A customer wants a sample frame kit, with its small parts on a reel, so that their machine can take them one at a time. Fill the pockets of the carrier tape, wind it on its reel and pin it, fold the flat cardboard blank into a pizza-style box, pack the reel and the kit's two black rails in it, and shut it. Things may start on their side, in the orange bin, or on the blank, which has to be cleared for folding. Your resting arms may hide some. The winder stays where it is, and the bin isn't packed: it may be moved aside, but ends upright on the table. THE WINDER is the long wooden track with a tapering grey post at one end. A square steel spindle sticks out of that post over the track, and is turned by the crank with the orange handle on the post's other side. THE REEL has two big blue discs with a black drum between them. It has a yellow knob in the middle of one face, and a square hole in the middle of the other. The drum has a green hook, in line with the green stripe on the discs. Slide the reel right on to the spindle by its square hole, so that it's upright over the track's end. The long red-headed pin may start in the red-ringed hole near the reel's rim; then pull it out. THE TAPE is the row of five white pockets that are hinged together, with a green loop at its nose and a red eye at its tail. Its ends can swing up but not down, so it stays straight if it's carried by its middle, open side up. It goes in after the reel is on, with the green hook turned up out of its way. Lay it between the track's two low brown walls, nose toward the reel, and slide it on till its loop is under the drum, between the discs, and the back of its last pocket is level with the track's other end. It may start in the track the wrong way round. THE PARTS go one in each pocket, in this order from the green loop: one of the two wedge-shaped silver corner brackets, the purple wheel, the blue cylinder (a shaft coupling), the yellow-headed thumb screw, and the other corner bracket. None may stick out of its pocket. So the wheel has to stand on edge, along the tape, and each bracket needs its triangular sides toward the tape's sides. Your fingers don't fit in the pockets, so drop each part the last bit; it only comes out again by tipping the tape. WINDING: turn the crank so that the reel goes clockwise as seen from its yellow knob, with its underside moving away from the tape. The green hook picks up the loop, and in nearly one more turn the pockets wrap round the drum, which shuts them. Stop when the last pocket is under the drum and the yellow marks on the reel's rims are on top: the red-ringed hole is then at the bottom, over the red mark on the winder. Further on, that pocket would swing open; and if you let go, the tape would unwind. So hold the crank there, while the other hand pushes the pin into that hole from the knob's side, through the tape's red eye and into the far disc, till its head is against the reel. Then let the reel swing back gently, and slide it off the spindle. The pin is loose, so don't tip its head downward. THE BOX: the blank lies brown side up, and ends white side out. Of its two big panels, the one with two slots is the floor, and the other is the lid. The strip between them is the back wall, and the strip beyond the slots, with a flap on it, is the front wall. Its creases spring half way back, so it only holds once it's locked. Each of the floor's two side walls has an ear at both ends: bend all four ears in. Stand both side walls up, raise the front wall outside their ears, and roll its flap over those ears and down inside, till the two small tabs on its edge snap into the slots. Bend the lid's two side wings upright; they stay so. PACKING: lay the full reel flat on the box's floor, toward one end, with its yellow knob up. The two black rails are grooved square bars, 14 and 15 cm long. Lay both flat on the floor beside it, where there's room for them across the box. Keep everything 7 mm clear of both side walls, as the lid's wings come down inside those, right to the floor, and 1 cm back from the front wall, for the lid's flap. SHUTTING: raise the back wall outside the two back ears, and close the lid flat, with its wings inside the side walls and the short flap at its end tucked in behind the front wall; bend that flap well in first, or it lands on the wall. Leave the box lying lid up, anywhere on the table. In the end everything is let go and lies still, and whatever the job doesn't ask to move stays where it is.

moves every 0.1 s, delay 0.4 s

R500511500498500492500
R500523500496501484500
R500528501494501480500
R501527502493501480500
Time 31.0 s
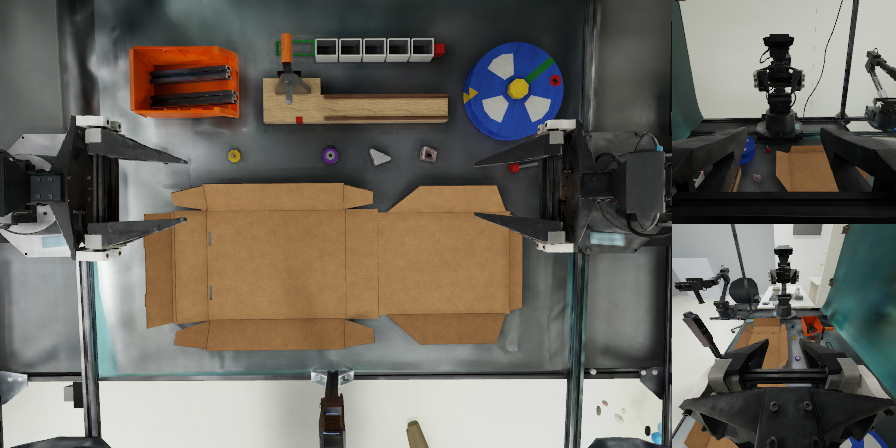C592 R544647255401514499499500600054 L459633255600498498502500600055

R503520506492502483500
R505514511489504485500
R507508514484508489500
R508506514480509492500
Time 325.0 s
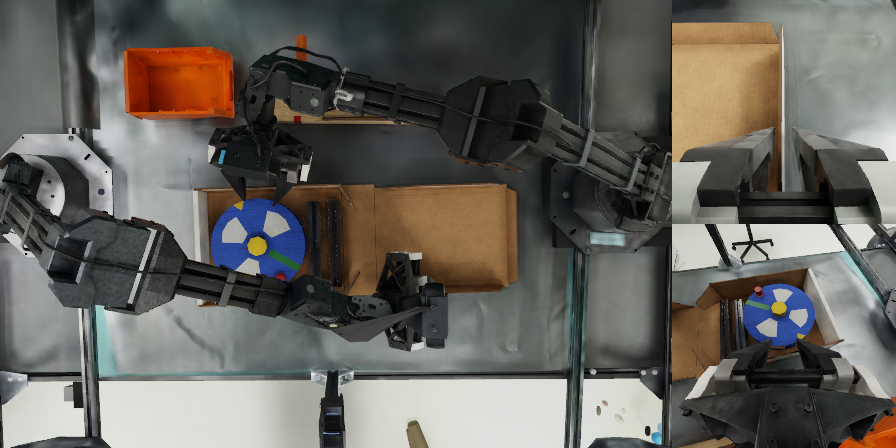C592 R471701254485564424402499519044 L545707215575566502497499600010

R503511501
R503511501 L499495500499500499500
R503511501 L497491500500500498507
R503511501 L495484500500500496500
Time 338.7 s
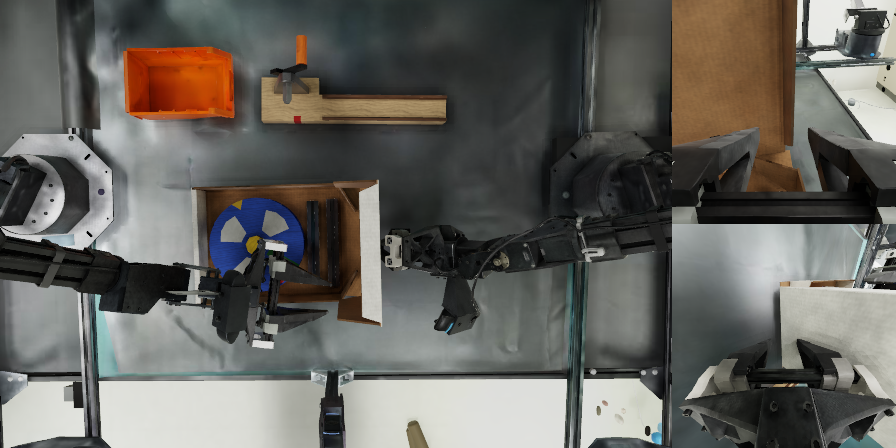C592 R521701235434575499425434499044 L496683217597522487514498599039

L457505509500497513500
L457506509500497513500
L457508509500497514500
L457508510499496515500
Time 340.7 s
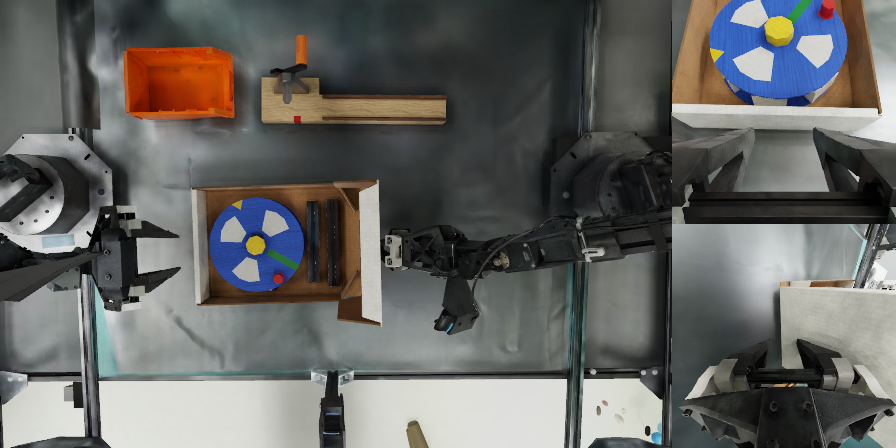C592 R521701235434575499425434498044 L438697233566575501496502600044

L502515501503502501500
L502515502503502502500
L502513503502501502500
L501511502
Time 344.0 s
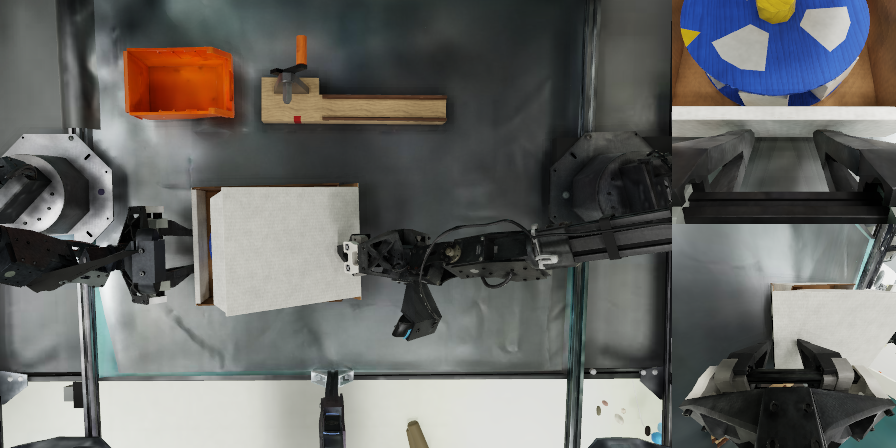C592 R507701234439579500421439495044 L443709233566575501498501600044

R495503501498503491500
R497504501498503490500
R497504501499502490500
R498505502499502489500
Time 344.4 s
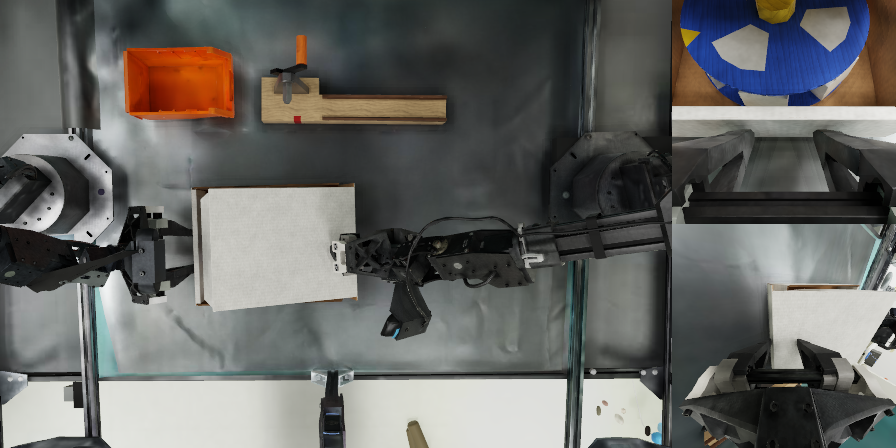C592 R505701234444583499417444494044 L443709233566575501498501600044

R499505502499502489500
R498503502499502493500
R497502502499502497500
R495501501
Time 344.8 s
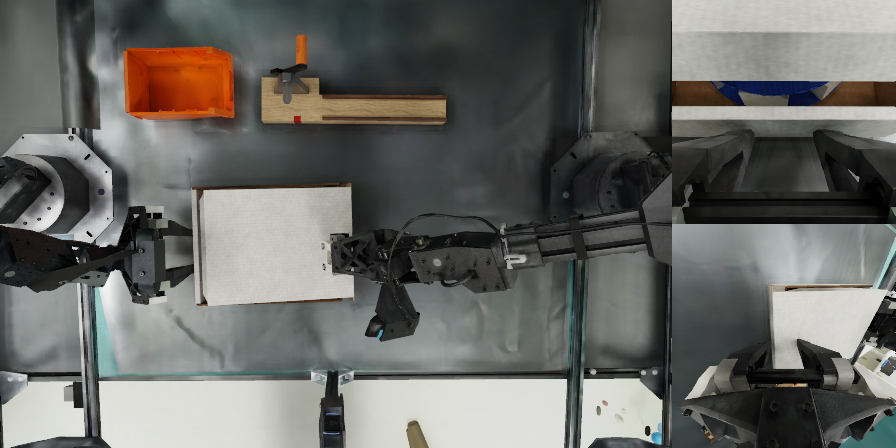C592 R504703234455589499411455495044 L443709233566575501498501600044

R494501502
R494501502
R494501502
R494501502
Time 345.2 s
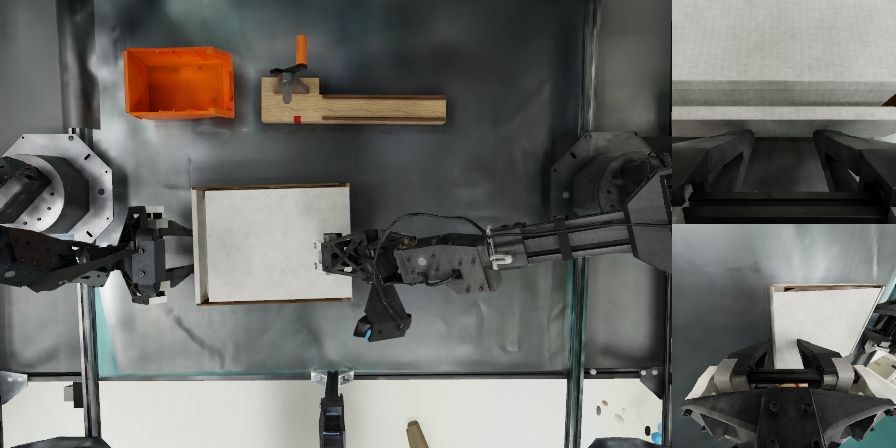C592 R503703234460592499409460496044 L443709233566575501498501600044

R493501502
R493501503
R493502502
R492502503
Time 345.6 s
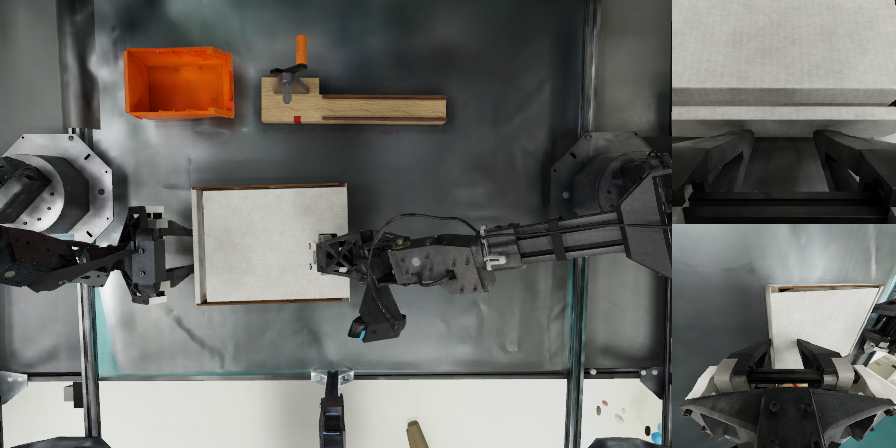C592 R502703234460592499408460496044 L443709233566576501498501600044

R491502502
R491503503
R491502502
R492502503
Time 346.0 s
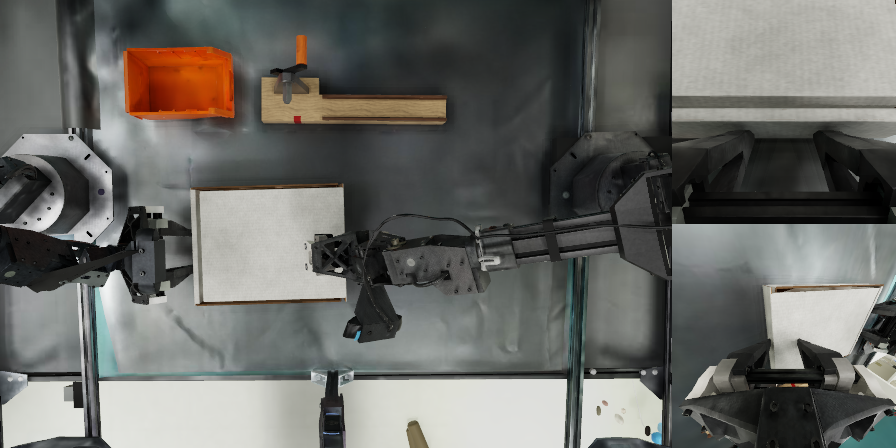C592 R500703234461592499408461497046 L443710233565576501498501600044

R493502503
R494502502
R493502502
R493502503
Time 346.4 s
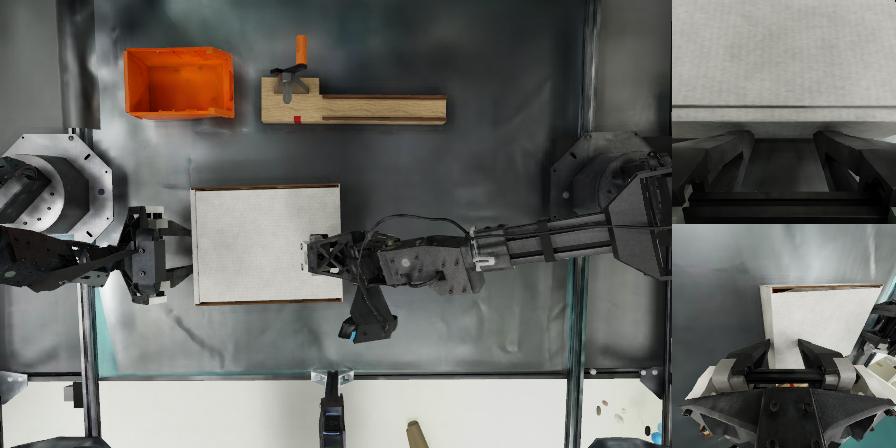C592 R499703234461592499408461497047 L443710233565576501498501600044

R494503503
R494503502
R494503502
R496501502
R498498502
R501491502
R504485502
R511473502
R516461502
R520456501 L494494501
R523457501 L488490500
R522464500 L485489499
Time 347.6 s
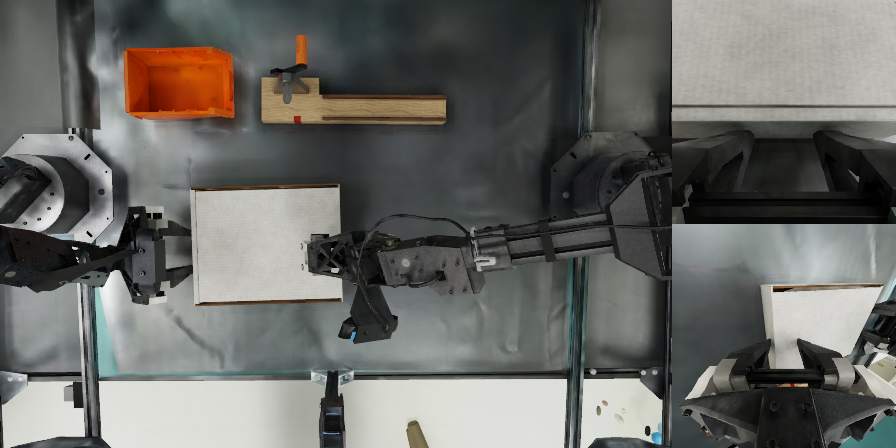C592 R500702234462592500408462497045 L443710233565576501498501600044

R526460499 L484476499
R519471498 L488478501
R522467498 L489466499
R516478498 L492467496
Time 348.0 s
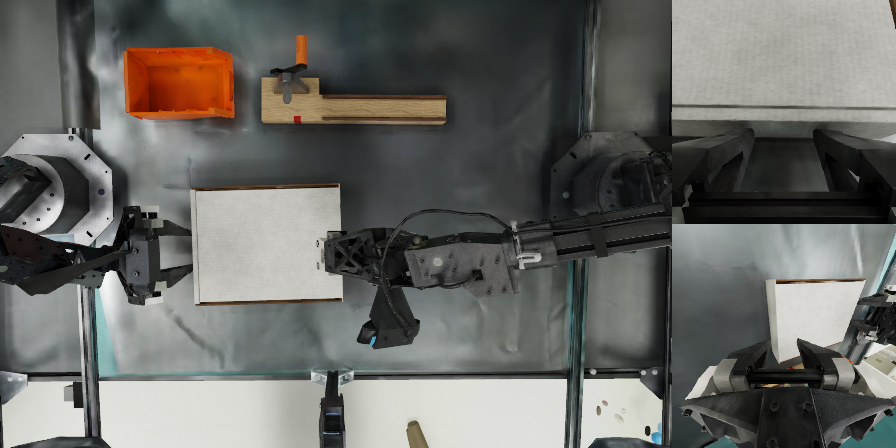C592 R507688236461592500408461498045 L441706232566575501497501600044

R510485497 L493470495
R505495497 L495478495
R503497498 L497483495
R503497498 L498486494
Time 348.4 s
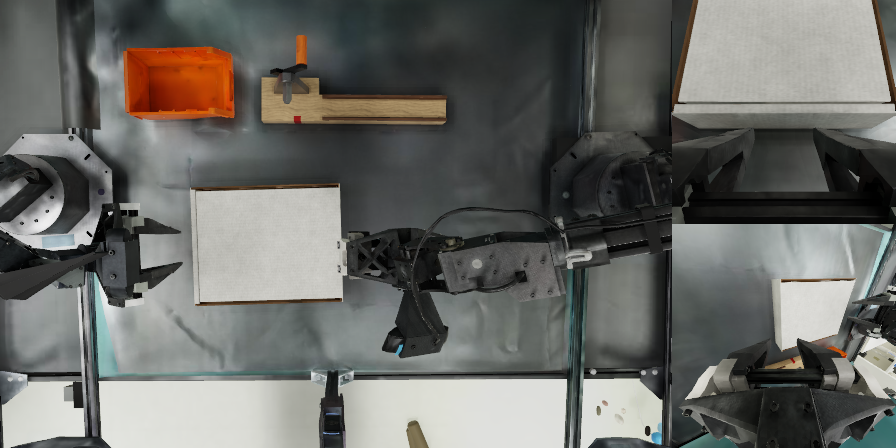C592 R513677236461592500408461498045 L437695234566575503497499600044

R503497498 L498488494
R502497498 L499489493
R500498498 L499489493
L500489493
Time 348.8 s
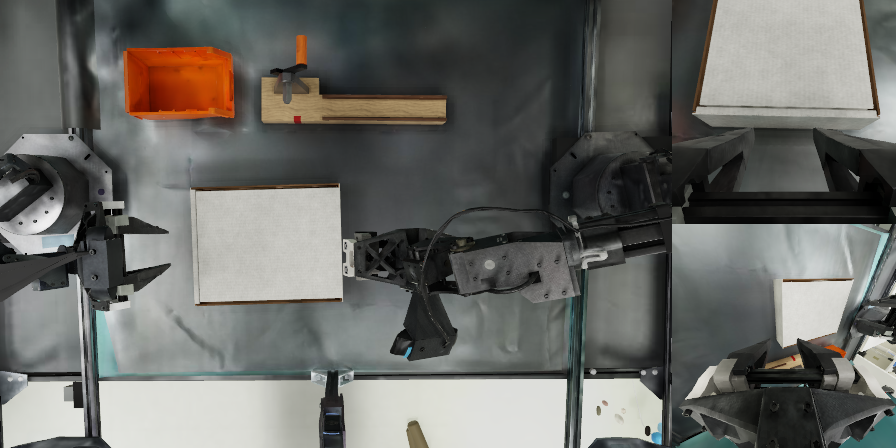C592 R514677236461592500408461498045 L436690235565576504495500600044

L500490494499503499500
L500493494
L500495494
L501496493
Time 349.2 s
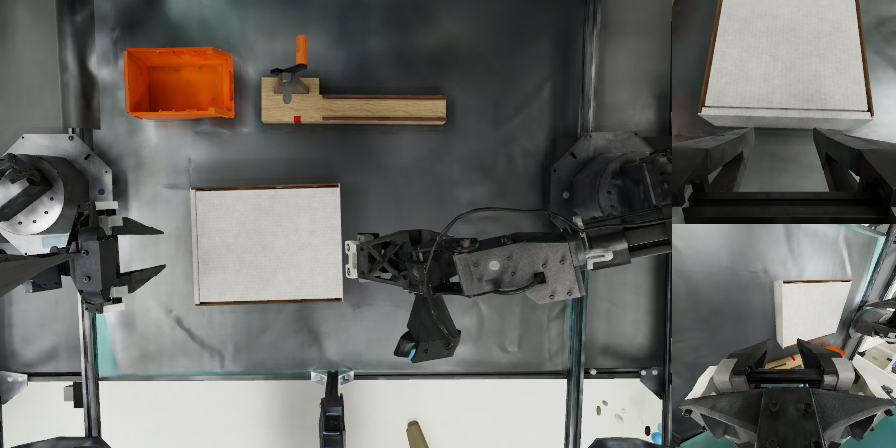C592 R515676235460592499408460498045 L435687235565576504495500600044

L501497493
L501497493
L501497493
L501498495
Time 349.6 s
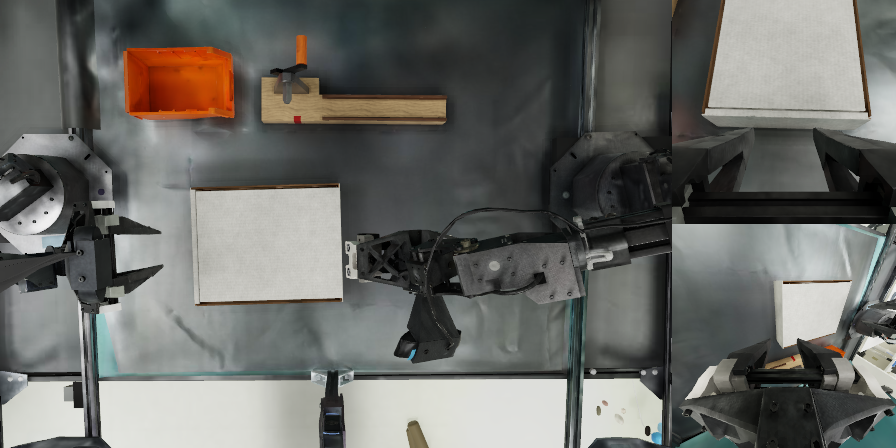C592 R515676235460592499408460498045 L435685235565576503495500600044

L501499497
hold
hold
hold
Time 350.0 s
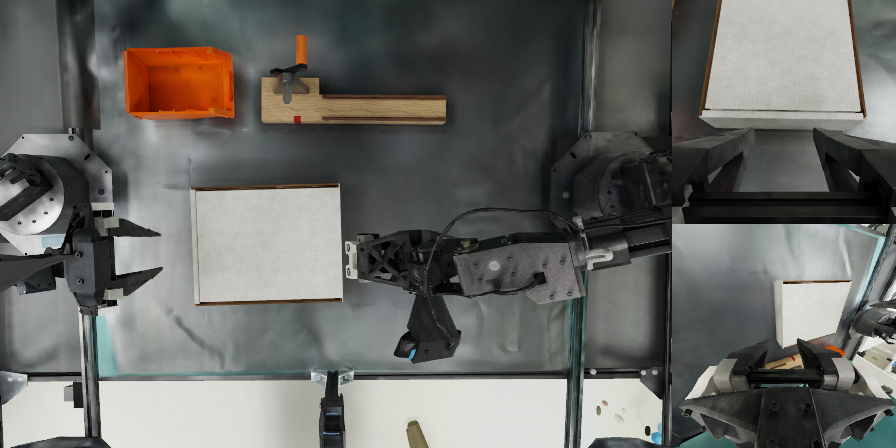C592 R515676235460592499408460498045 L435684234565576502496501600044

hold
hold
hold
hold
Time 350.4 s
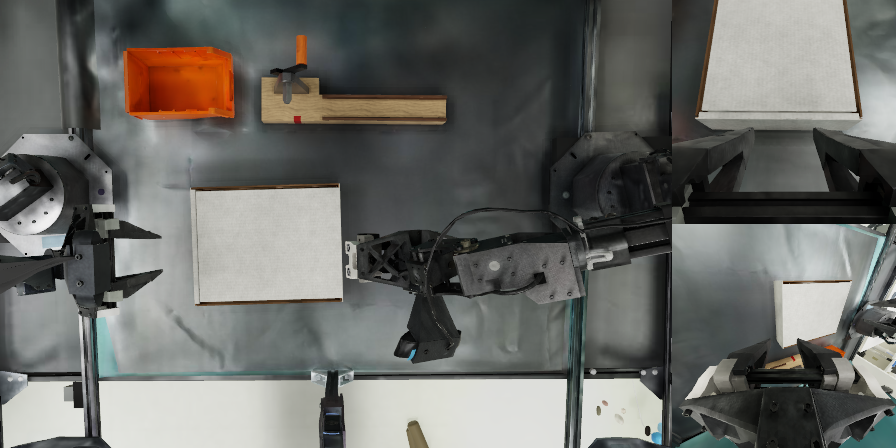C592 R515676235460592499408460498045 L435684233565576501497501600044

hold
hold
hold
hold
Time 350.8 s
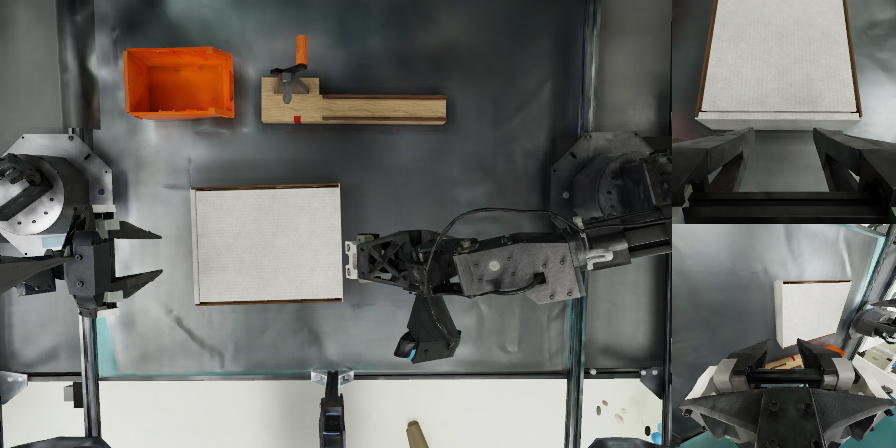C592 R515676235460592499408460498045 L435684233565576501497501600044

hold
hold
hold
hold
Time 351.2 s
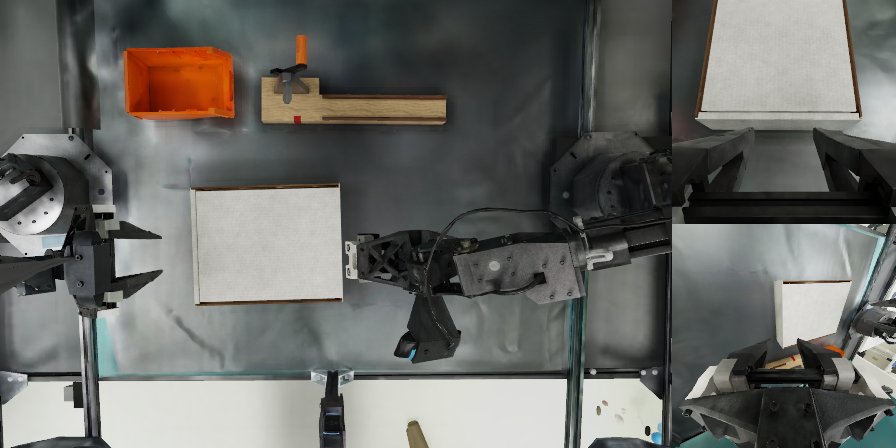C592 R515676235460592499408460498045 L435684233565576501497501600044

done
